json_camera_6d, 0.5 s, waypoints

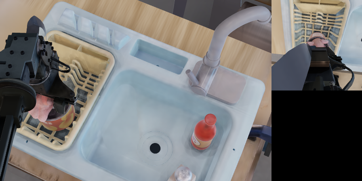R -137 15 678, -1 42 91, 95 29 -12, 37. Camera 708, 0 -40 -92
{"arm": {"position": [-0.137, 0.015, 0.678], "rotation": [0.319, -0.860, 0.398, 0.948, 0.294, -0.124], "gripper": 0.037}}

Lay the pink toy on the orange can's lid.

{"arm": {"position": [-0.137, 0.015, 0.679], "rotation": [0.320, -0.857, 0.405, 0.947, 0.293, -0.129], "gripper": 0.051}}
